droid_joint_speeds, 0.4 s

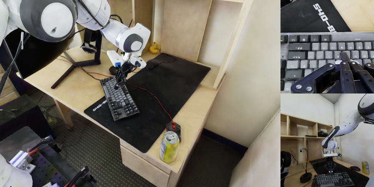R joints -10 44 12 -88 6 107 29, 588 54 74, -41 25 -88, 55 84 -2, 0. Camera 88 -469 629, 62 45 -64, 58 -81 0

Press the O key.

[0.01, 0.18, -0.04, 0.17, -0.03, 0.00, -0.01, 1.00]
